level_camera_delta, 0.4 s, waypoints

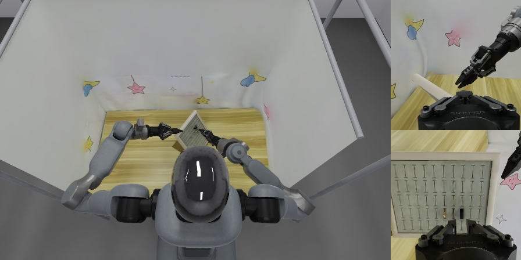R 29 1156 608, -55 50 67, -45 -85 27, 18. L -74 1107 584, 93 31 18, 19 0 -98, 0. Camera 1331, 0 88 47, 100 0 0

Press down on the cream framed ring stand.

R501500500500501500499 L501500501500498500500
